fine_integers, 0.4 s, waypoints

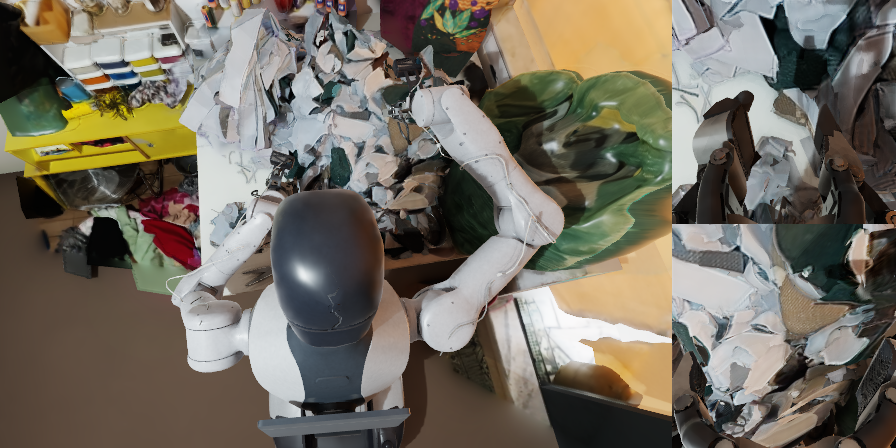R 564 -249 364, 57 9 -81, 13 -99 -2, 121. L 481 115 152, 75 -13 -65, -30 -94 -16, 43. Camera -16 -18 1176, 30 -2 -95, -7 -100 -1
56383,-24905,36385,-29364,-1805,-9387,12060,48121,11453,15217,-27815,5428,-13145,4299

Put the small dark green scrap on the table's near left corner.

56383,-24905,36385,-29364,-1805,-9387,12060,49482,8936,11115,-25686,11449,-12218,4170
